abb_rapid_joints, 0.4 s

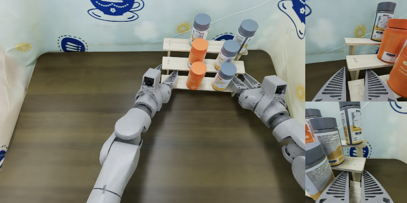R joints -76 -6 3 -80 7 -7 18, 640 -217 50, 91 23 -36, 20 -97 -12, 34. L joints 69 0 13 -73 -4 6 -9, 660 32 51, 86 -35 -36, -34 -93 10, 54. Camera 227 78 663, 44 2 -90, 0 -100 -2
T_ROB_R: MoveAbsJ [-76.2,-6.4,3.4,-80.2,7.3,-6.5,17.5], vmax, fine, tool0;
T_ROB_R: g_MoveTo 34.4;
T_ROB_L: MoveAbsJ [68.5,0.5,12.9,-73.2,-3.9,6.3,-8.6], vmax, fine, tool0;
T_ROB_L: g_MoveTo 54.5;

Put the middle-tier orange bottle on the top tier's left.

T_ROB_R: MoveAbsJ [-77.6,-6.6,3.8,-79.7,7.6,-3.0,18.3], vmax, fine, tool0;
T_ROB_R: g_MoveTo 34.7;
T_ROB_L: MoveAbsJ [70.7,1.1,12.9,-74.6,-3.5,4.1,-8.5], vmax, fine, tool0;
T_ROB_L: g_MoveTo 55.5;
